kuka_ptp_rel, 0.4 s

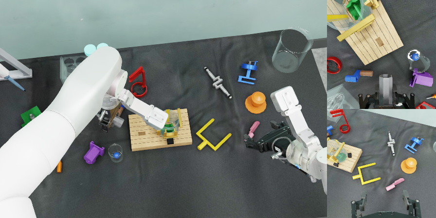R joints 19 66 -31 -125 89 47 -32, 443 -210 172, 65 26 -71, 37 -93 0, 69. L joints -91 19 116 -55 -16 5 -68, 558 156 91, 9 3 -100, -87 49 -7, 24. Camera 86 69 1083, 44 -5 -90, -11 -99 0

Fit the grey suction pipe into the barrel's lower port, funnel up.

R: GRIP(70.2)
L: PTP_REL {A1 -0.18, A2 -3.72, A3 1.56, A4 0.74, A5 -10.81, A6 16.28, A7 1.04}
L: GRIP(0.0)
